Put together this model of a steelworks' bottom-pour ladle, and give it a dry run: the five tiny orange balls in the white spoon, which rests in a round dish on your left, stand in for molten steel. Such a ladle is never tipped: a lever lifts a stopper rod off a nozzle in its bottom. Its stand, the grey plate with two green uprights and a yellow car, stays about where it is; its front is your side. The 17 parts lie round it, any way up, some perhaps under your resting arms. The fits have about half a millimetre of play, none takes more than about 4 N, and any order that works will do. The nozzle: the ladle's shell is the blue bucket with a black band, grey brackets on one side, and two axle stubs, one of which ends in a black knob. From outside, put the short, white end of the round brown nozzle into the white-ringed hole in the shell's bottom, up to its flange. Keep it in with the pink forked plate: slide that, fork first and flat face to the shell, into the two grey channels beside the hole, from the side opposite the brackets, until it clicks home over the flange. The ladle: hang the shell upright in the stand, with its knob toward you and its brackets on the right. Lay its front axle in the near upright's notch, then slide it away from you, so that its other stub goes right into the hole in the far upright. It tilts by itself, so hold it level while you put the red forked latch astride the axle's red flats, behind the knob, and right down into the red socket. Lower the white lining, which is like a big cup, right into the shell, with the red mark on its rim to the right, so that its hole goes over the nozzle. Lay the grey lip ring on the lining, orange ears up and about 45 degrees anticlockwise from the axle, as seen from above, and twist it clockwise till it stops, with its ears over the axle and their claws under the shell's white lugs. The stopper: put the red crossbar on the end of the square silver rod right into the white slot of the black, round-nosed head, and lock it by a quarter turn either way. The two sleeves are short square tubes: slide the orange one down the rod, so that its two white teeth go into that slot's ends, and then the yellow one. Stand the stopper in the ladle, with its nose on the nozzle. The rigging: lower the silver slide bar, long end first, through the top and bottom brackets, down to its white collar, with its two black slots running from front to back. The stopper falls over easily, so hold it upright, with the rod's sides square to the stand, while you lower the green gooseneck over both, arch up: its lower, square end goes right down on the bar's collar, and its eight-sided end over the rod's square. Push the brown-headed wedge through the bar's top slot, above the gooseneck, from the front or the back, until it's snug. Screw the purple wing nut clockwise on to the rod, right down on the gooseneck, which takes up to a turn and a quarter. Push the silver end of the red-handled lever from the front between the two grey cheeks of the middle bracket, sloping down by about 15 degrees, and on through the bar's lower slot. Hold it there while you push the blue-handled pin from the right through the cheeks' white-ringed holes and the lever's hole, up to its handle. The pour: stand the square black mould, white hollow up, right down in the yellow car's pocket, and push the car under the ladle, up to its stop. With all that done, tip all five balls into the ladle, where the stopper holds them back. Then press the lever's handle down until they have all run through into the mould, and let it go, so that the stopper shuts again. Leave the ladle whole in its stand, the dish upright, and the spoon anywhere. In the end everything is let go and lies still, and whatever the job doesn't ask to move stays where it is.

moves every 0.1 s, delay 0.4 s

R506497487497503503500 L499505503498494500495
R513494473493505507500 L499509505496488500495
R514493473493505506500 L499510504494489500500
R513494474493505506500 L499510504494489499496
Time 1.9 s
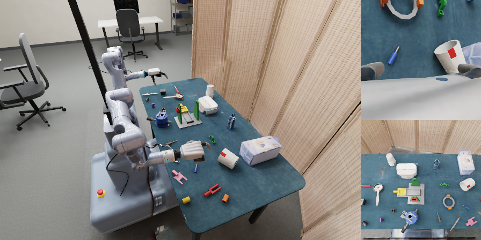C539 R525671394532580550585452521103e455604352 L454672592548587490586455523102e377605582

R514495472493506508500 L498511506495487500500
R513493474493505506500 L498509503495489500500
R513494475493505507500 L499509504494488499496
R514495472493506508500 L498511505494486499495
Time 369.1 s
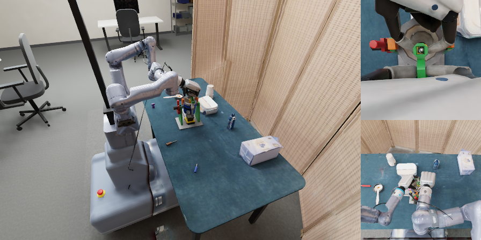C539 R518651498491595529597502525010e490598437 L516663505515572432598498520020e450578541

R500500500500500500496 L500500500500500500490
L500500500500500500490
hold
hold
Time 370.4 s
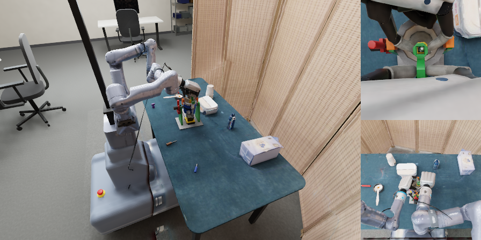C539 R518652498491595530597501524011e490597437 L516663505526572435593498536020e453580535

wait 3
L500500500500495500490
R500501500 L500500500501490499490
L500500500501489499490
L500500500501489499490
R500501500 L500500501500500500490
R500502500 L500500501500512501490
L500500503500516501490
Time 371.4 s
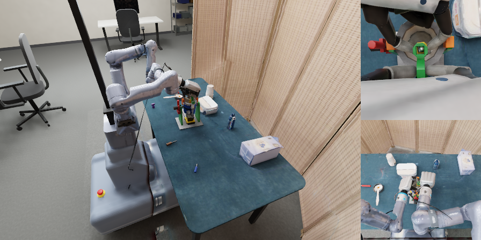C539 R518652498491595530597501524011e490597437 L516663505532572439590497544020e454581532

L499500502500516500490
R500501500 L499500502500517500490
L499501502500517501490
R500501500 L500500502501517501490
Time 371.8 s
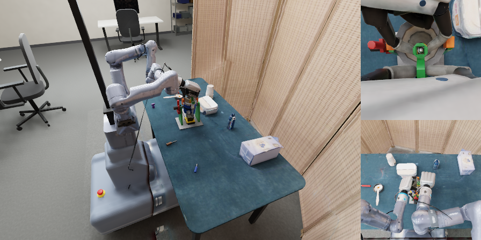C539 R518652498491595530597501524011e490597437 L516663505529572437592497539020e453581533

Re499495501 L500501502501517501490
R500501500e499494501 L500501502501503500490
L500501502501489500490
R500501500 L499501498499483500490
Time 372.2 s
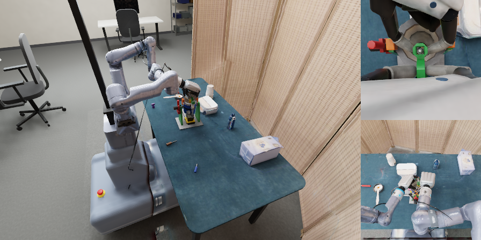C539 R518652498491595530597501524011e490597438 L516663505512572432599498515020e450578543

L499500499499483499490
R500502500 L499500499499483500490
L500500499500483500490
L500500498500483499490
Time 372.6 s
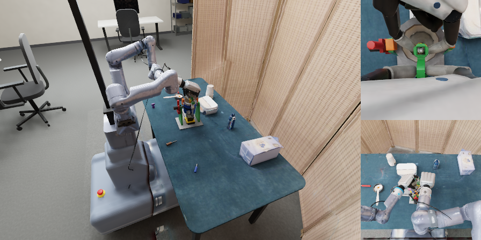C539 R518653498491595530597501524011e490596438 L516663505513573433599497516020e449578544

R500501500 L500501499500483499490
L500501499500497500490
R500502500 L500500500500511501490
R500500500 L500500500500500500490
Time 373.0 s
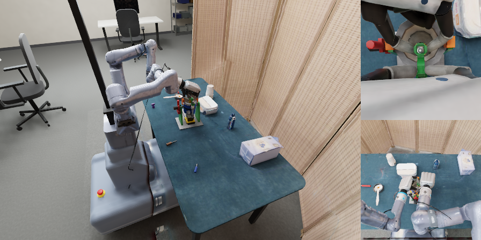C539 R518653498491595530597501524011e489596438 L516663505530573438592497540020e453581535

L500500500500500500490
L499501498500503500490
hold
hold
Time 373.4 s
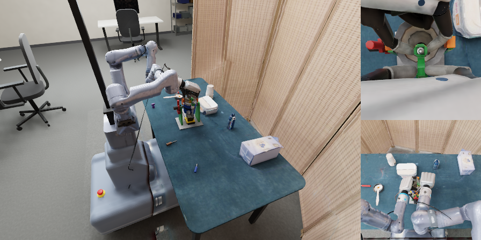C539 R518653498491595530597501524011e489596438 L516663505532573439590496543020e454583533

hold
R500500500500500500496 L500500500500501500514
L500500500500501500508
hold
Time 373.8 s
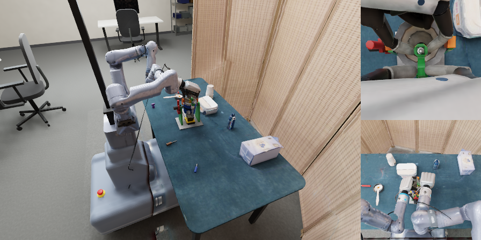C539 R518653498491595530597501524011e489596438 L516663505532573439590496543020e454583533

hold
hold
hold
hold
hold
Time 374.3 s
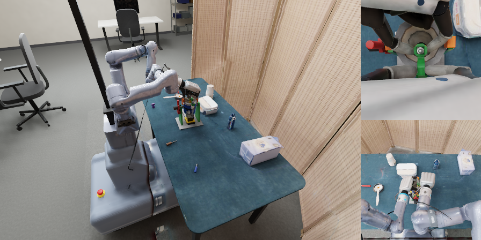C539 R518653498491595530597501524011e489596438 L516663505531573439591496542020e454583534

R500500500500500500512 L500500500500500500512
R500500500500500500512 L500500500500500500512
R500500500500500500505 L500500500500500500506
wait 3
R501492497 L497494506
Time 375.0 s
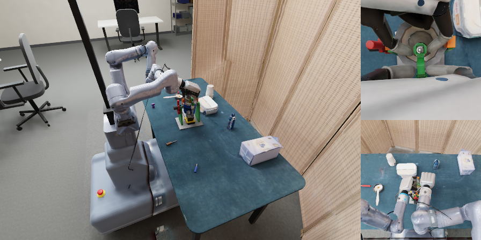C539 R518653498491595530597501524015e490596438 L516663505531573439591496542025e454583534

R502484495 L495487511
R502477494501497497500 L490480519500503500500
R499476494502494494500 L486476523501507501500
R497488497503491489500 L483482523502512501500
R496499501504489487500 L481488519503517500500
R495505502503487486505 L478496519504519501500
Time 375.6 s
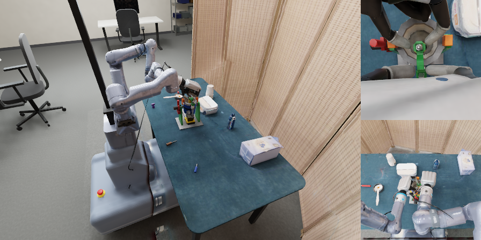C539 R519649497492595530597501525015e490594436 L514659507530573438591496541025e451579538

R495504502503487485505 L478498519504519500500
R495505501503487486505 L476504519504519499500
R495505500502487486500 L475509520505519498500
R495505498501487486500e501508496 L473515520506518498500
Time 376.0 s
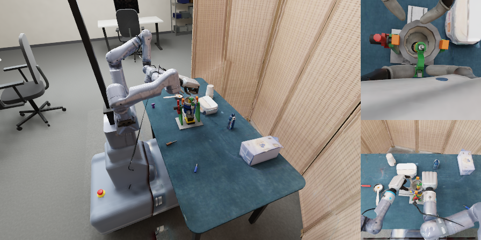C539 R517645497501594535591485538015e492593432 L507653515517575436597496522025e441570552

R494506498501488487500 L473518519506518497500
R497504498501492491500 L482513513505512498500
R496505497500492492500 L482514513505511498500
R495505495500490490500 L477516513504514497500
